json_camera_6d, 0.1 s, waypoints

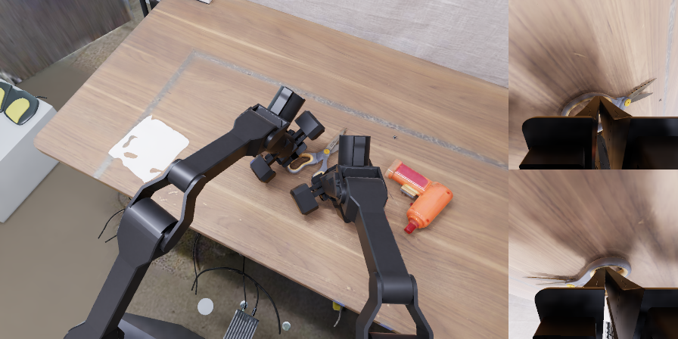R 163 24 831, -12 -7 99, -87 48 -7, 0. L 106 -37 851, 47 17 86, 70 -66 -26, 0. Camera 771, 0 -44 -90
{"right": {"position": [0.163, 0.024, 0.831], "rotation": [0.468, 0.875, 0.123, -0.875, 0.479, -0.074], "gripper": 0.000}, "left": {"position": [0.106, -0.037, 0.851], "rotation": [-0.527, -0.731, 0.434, 0.705, -0.661, -0.257], "gripper": 0.000}}

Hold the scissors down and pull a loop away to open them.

{"right": {"position": [0.187, 0.027, 0.830], "rotation": [0.470, 0.875, 0.117, -0.874, 0.480, -0.080], "gripper": 0.000}, "left": {"position": [0.104, -0.034, 0.856], "rotation": [-0.530, -0.727, 0.435, 0.709, -0.662, -0.243], "gripper": 0.000}}
